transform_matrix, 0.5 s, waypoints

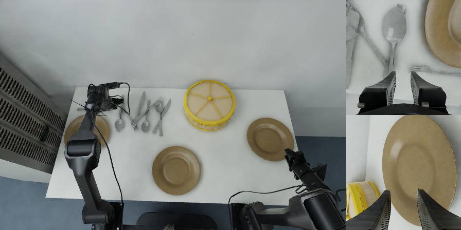R 247 -488 102, 81 10 -57, -54 -23 -81, 28. L 483 331 85, 20 7 -98, -22 98 2, 24. Camera 12 -1 990, 43 2 -90, 1 -100 -2
right matrix: 0.210 -0.541 0.815 0.247 -0.969 -0.227 0.099 -0.488 0.131 -0.810 -0.571 0.102; gripper: 0.028
left matrix: -0.956 -0.216 0.196 0.483 -0.207 0.976 0.067 0.331 -0.205 0.024 -0.978 0.085; gripper: 0.024

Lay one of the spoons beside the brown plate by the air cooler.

right matrix: 0.211 -0.541 0.814 0.247 -0.969 -0.227 0.100 -0.488 0.131 -0.810 -0.572 0.102
left matrix: -0.979 -0.093 0.181 0.477 -0.091 0.996 0.022 0.312 -0.182 0.005 -0.983 0.071; gripper: 0.025
